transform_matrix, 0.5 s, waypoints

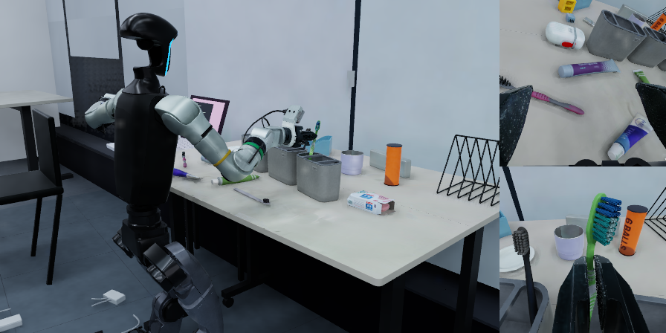R 453 -136 164, 99 0 -12, 0 -100 0, 6. L 207 397 163, 87 -36 -35, -22 -89 39, 82. Camera -510 -1138 450, 56 78 -27, 81 -59 -1
right matrix: 0.117 -0.003 0.993 0.453 -0.003 -1.000 -0.002 -0.136 0.993 -0.002 -0.117 0.164; gripper: 0.006
left matrix: 0.452 -0.216 0.866 0.207 0.264 -0.895 -0.361 0.397 0.852 0.391 -0.347 0.163; gripper: 0.082

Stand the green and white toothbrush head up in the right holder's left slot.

right matrix: 0.115 0.012 0.993 0.453 0.008 -1.000 0.011 -0.132 0.993 0.007 -0.115 0.151; gripper: 0.040
left matrix: 0.452 -0.215 0.865 0.207 0.264 -0.894 -0.361 0.397 0.852 0.392 -0.348 0.163
